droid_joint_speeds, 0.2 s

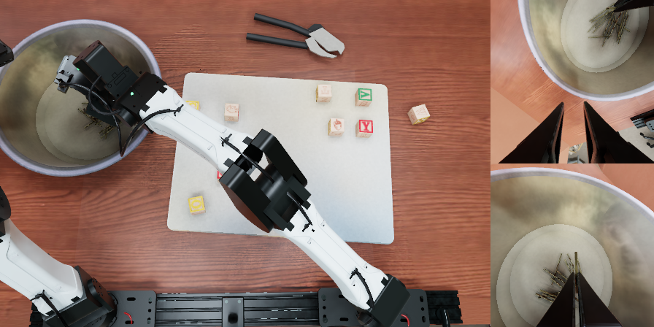R joints 52 152 135 -29 -4 -18, 416 282 77, 38 58 -72, 91 -39 17, 3. L joints 29 113 111 -81 0 69, 348 443 195, 9 5 -99, -64 -77 -10, 27. Camera 16 -7 856, 31 -1 -95, -1 -100 1

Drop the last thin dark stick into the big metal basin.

[-0.01, -0.12, -0.06, 0.11, -0.01, 0.00, 0.73, 0.00, 0.00, 0.00, 0.00, 0.00, 0.00, 0.73]
